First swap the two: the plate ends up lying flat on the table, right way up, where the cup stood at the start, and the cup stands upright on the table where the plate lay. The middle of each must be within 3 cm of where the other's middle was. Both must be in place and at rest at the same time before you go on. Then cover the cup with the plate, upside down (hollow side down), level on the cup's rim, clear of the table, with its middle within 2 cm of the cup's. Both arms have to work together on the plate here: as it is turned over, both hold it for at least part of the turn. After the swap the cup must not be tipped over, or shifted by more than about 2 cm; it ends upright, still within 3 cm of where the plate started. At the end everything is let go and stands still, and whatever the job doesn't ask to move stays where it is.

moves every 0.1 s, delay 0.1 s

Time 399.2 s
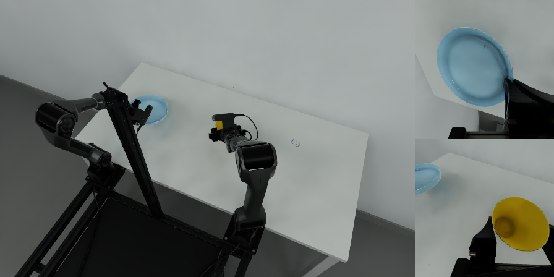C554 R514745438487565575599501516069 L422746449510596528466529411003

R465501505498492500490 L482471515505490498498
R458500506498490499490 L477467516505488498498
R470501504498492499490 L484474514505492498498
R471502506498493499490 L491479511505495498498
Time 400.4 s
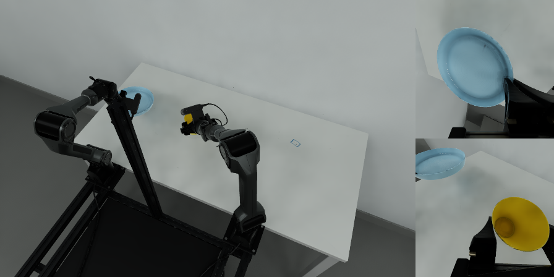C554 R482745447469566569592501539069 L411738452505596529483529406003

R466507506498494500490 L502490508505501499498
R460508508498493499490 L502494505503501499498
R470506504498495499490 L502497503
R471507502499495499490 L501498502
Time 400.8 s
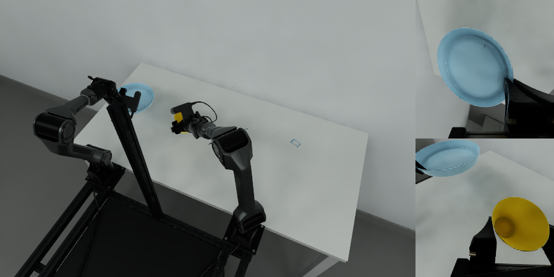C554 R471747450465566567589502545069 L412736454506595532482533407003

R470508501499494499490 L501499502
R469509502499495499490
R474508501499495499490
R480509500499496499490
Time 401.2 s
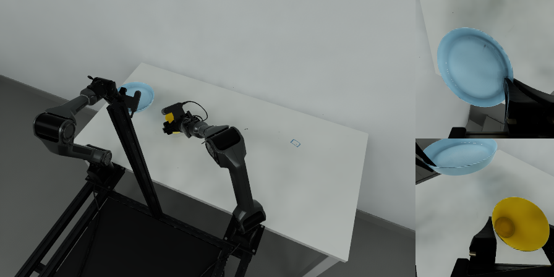C554 R461749451461566564586501550069 L412735454506594533482533407003

R485510499499497499490
R488510499
R489509499
R493505499
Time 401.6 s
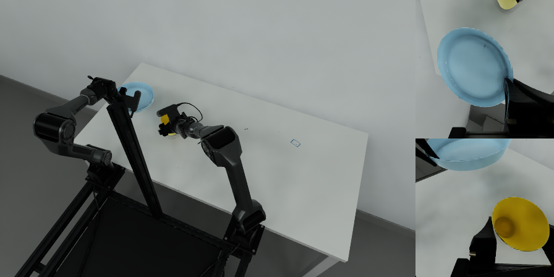C554 R457753451460567563585501553069 L412735454507594533482534408003

R495504500
R497505500
R498506500
R498507501
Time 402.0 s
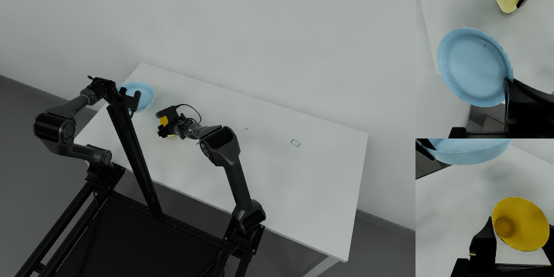C554 R456755451460567562585502553069 L412735455507594533482534408003

R498506500
R498504499
R498502499
R499501499
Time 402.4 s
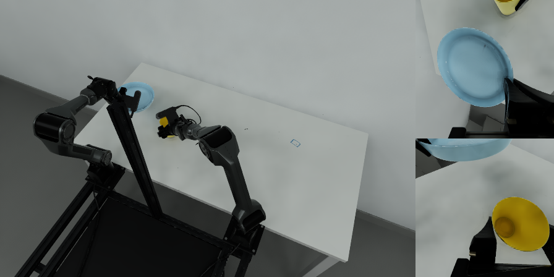C554 R455756451460567563585501553069 L412735455507594533482534408003

R499501499
hold
hold
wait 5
R500500499500499500532
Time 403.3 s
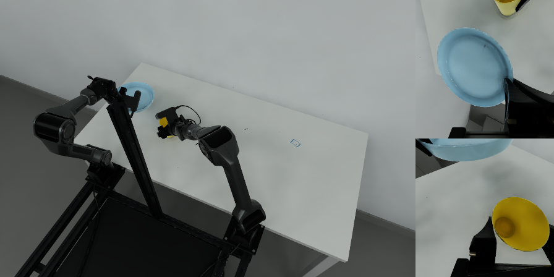C554 R455756451460567563585501553069 L412735455507594533482534408003

R500501499500499500532
R500501500500499500524
R501500500500500500505
hold
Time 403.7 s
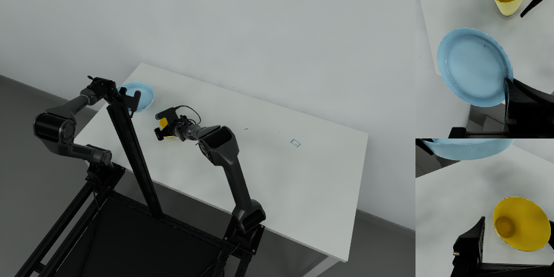C554 R455757451459567562584501554099 L412735455507594533482534408003

hold
hold
R505488492
R510476485
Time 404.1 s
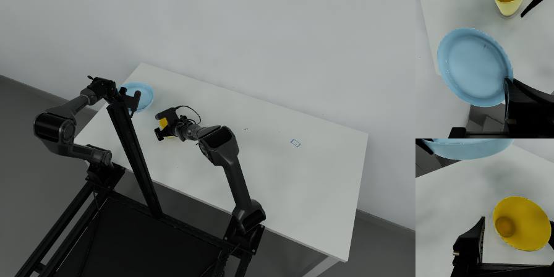C554 R455757451459567562584501554099 L412735455507594533482534408003

R511470482
R517465485501502502500 L504499502500502500498
R523467486500504502500 L508498503500504500498
R522475489500504502500 L508498504500504500498
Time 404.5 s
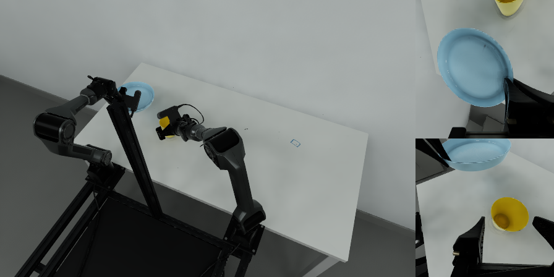C554 R459747446459565564585502553099 L413735455507594533482534408003

R528478499501506503496 L516498506500507501498
R534479506502509505500 L523497508499510501498
R537478511503511507500 L528496510499511501498
R539476514505512509495 L533496510500513501498
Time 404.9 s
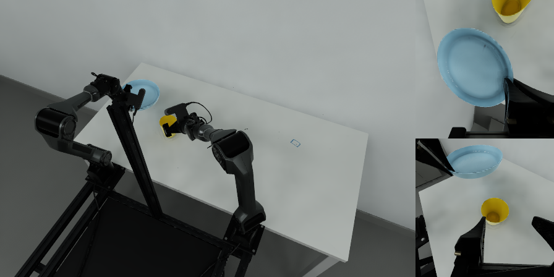C554 R467741445461563567588504547096 L418733458509594533475534410003

R539474515506512509495 L537497508499515500498
R539474514506512510500 L540497508499516500498
R529480511505508507500 L530498506499512500498
R529480509505508508500 L532499503499511501498
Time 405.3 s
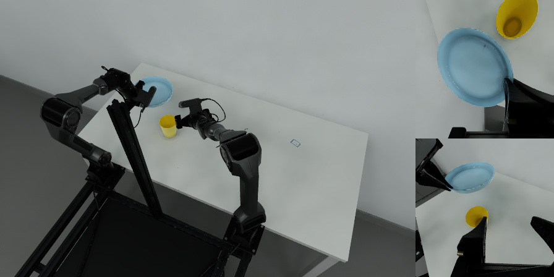C554 R480734450465556575593511535092 L430732462515594531461535415003

R533479508505509508500 L536500501499512501498
R539476508506511509500 L541500501499514501498
R530480506505509507500 L530501500499511501498
R531479504506508508492 L531502497499511501498
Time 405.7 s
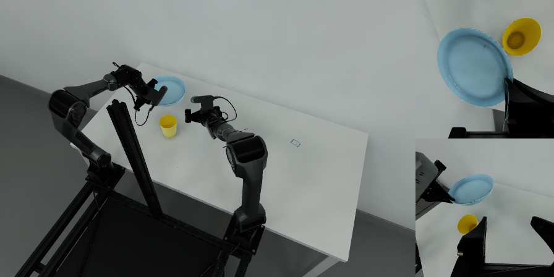C554 R490729452469549581595517526092 L442731464519594530450535421003

R534478503507509509492 L535503495499513501498
R540475503507510511500 L542503494499515501498
R530479502506508508500 L531503495499511501498
R529479500506507508495 L531504493499511501498
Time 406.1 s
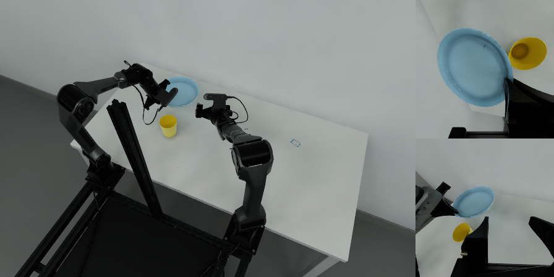C554 R501723453473542587595525517084 L454731463523594527440535428003

R533478497507508508495 L535505490499511501498
R539476496508509510500 L541506488499513501498
R530480497506507508500 L531505490499510501498
R529480495507507508495 L530506489499510501498
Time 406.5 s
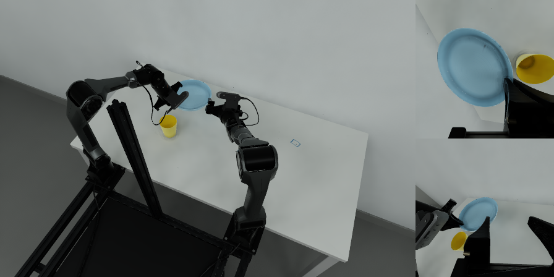C554 R512718453478534592594533510080 L466733462526594524431535436003

R531479492507507508495 L533508486499510501498
R537476490508508510500 L539510483499512501498
R528480492507506508500 L530508486499509501498
R527480490507506508500 L529509485499508500498
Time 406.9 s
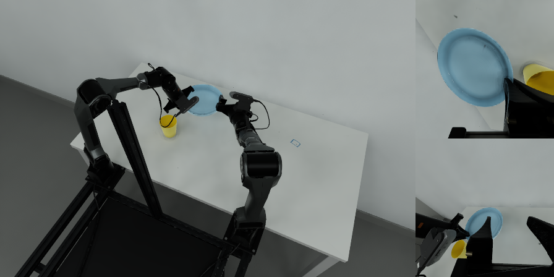C554 R522712451483526595591541505075 L477735458528594520424534444003

R529480486508506508500 L532510484500509500498
R534477483509507510500 L537512481500510500498
R526481487507505508500 L529510484500508500498
R524481485508505508492 L528511483500508500498
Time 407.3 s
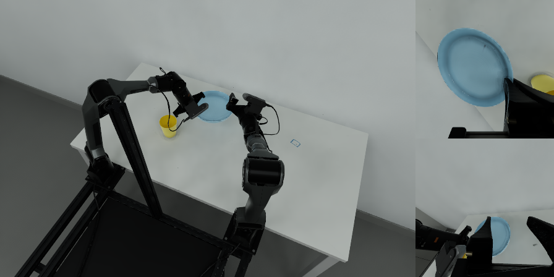C554 R532706447489517598587550502075 L488739454529594517419534452003

R525481481509505509492 L530512480500508500498
R529479476510505510500 L534514477500509500498
R522482482508504508500 L526511480500507500498
R519483480508503508495 L525511479500507500498
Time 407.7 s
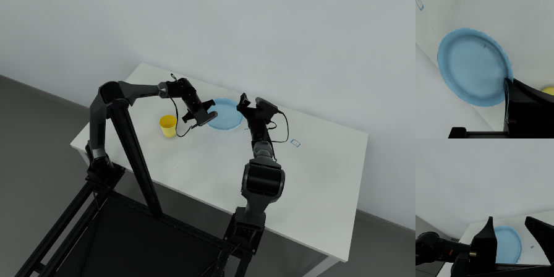C554 R540701441494507600581558501068 L497743448531594514415534460003

R520482475508504509495 L527512477500508500498
R523481470510504511500 L530515474500509500498
R516485478508503508500 L523512478500507500498
R513485476508502508495 L522512476500507500498
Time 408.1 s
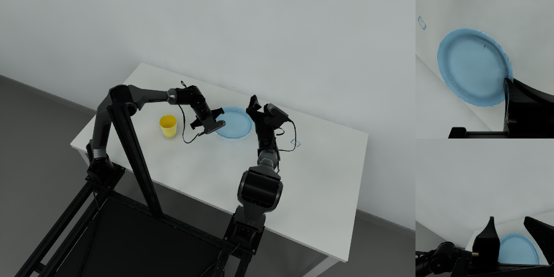C554 R547696433498498600574567503064 L506747441532594512412534467003

R513485472509502508495 L523513473500507500498
R515484466510502511500 L527515470500508500498
R509487475508501508500 L520512475500507500498
R505491484505500505500 L518513475500506500498
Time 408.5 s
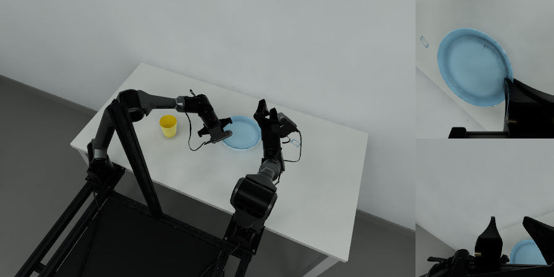C554 R552692424502488599567574507059 L514752433532594509409534475003

R503494490503500503500 L518514476500506500498
R503496492502500502500 L518514476500506500498
R501497494 L512510482500504500498
R500497497 L508510485500503500498
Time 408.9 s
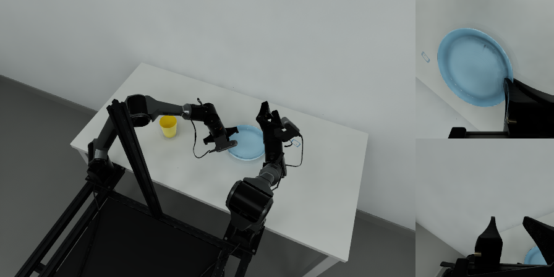C554 R553690421502485599564576510059 L520757426533594507408533481003

R500497498 L507511489500503500498
R501498499 L506512490
R501498499 L504508492
R501498499 L502507494
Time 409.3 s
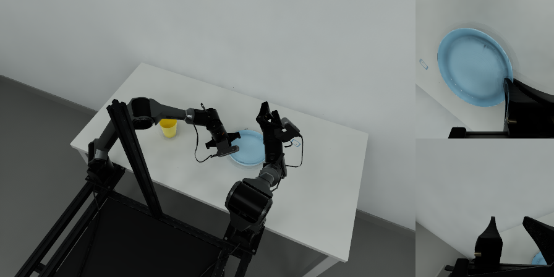C554 R553690421502485599564576510059 L522761423532594506407533483003

L501506496
L501508497
L499509496
L498507496
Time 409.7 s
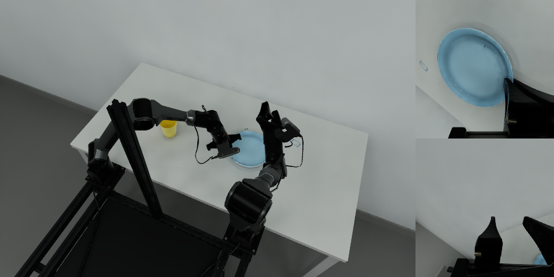C554 R553690421502484599564576511059 L523763423534594506407534483003

L497505496
L497504496500501501523
L497504496500501501523
L496504495500501501514
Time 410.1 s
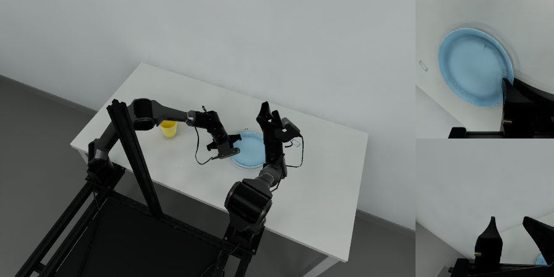C554 R553690421502484599564576510059 L523763423534594506408535483017

L495504496
L497502497
L498500499
L498499499
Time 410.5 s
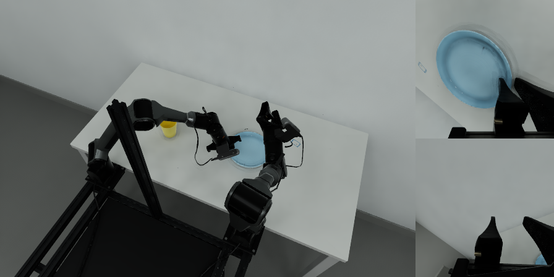C554 R553690421502484599564576510059 L523764422534594506408534484025

L498497499
L498496499
L498495500
L499495500
L499495500
L499496500
L500495501
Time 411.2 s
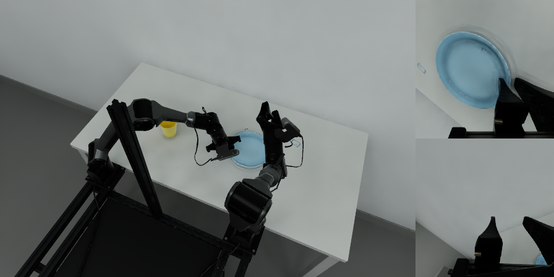C554 R553690421502484599564576510059 L522764422533594506407534484025

L500496501
L500496501
L500496501
L501497501
L501498501
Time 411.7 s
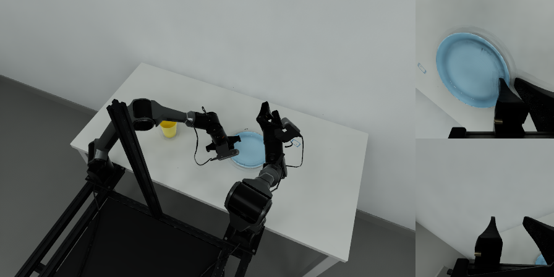C554 R553690421502484599564576511059 L522763421533594506407534484025

L501498501
L501499501
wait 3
L500502501
L500504501
L500504500500500500475
L500504500500500500475
L500504500500500500490
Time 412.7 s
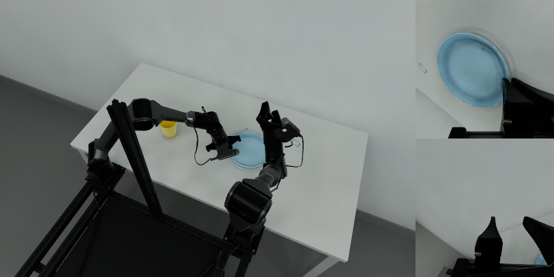C554 R553690421502484599564576511059 L522763421533594506407534484007

L500504500
L500504500
L500504500
L500489502500499499498
L501473504501499498498
L501475503
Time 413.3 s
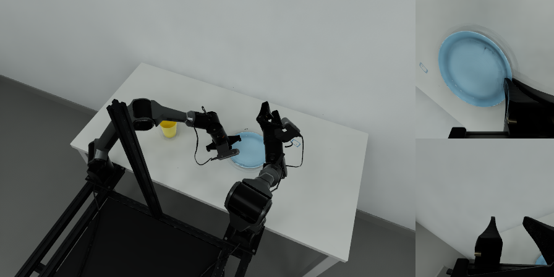C554 R553690421502484599564576511059 L522763422533594506407534484003

L504464509502498493498
L507457516503496487498
L508451521504494484498
L507463517503495487498
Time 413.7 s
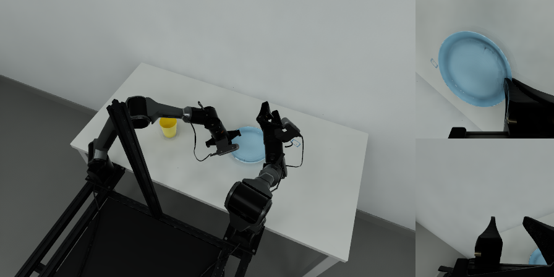C554 R553690421502484599564576511059 L523754424539592508410539483003

L506463517503495487498
L504460517503495487498
L503453520504495485498
L504461516503496487498
